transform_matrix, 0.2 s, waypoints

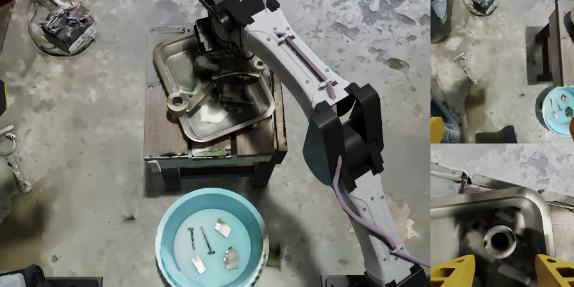R 506 -20 418, 40 11 -91, 27 -96 1, 48. L 271 346 653, 47 -2 -88, -2 -100 2, 94. Camera 16 -4 1201, 32 0 -95, -1 -100 0
right matrix: 0.875 0.275 0.400 0.506 0.253 -0.961 0.108 -0.020 0.414 0.007 -0.910 0.418; gripper: 0.048
left matrix: 0.883 -0.022 0.469 0.271 -0.012 -1.000 -0.024 0.346 0.469 0.015 -0.883 0.653; gripper: 0.094

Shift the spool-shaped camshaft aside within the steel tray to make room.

right matrix: 0.868 0.298 0.397 0.506 0.275 -0.954 0.117 -0.017 0.414 0.007 -0.910 0.413; gripper: 0.047
left matrix: 0.883 -0.022 0.469 0.271 -0.012 -1.000 -0.024 0.346 0.469 0.015 -0.883 0.654
